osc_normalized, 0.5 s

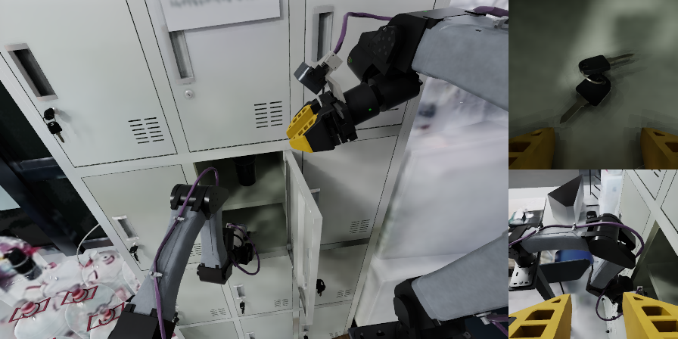R 216 -63 547, 8 91 -41, 100 -8 2, 30. L 424 87 13, 76 -32 -57, -37 -93 2, 54. Camera -140 22 727, 83 -2 -56, -9 -99 -10

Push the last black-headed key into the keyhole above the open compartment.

[0.000, 0.000, 0.000, 0.000, 0.000, 0.000, 0.36, -0.006, -0.005, -0.005, 0.006, -0.001, 0.005, -0.17]
